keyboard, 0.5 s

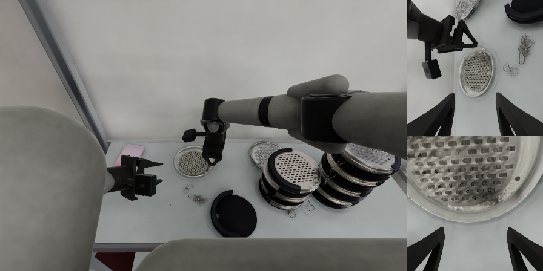R 50 575 466, 1 100 0, 21 0 98, 65. L -114 466 318, 70 50 51, -2 72 -69, 43. Base. Camera 618, 2 71 71, 100 -2 0

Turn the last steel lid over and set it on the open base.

R> d43 r12 i1 e19 x20 L> d16 r28 w28 i11 e9 j8
